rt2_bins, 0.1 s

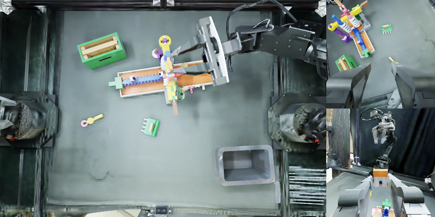R 128 -27 282, -29 96 -1, 95 29 11, 26. L 11 308 320, 0 -68 -73, -92 29 -27, 32. Camera -5 -7 717, 7 1 -100, 1 -100 0

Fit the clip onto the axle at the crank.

0 129 129 123 127 129 127 255 128 128 128 128 128 128 127
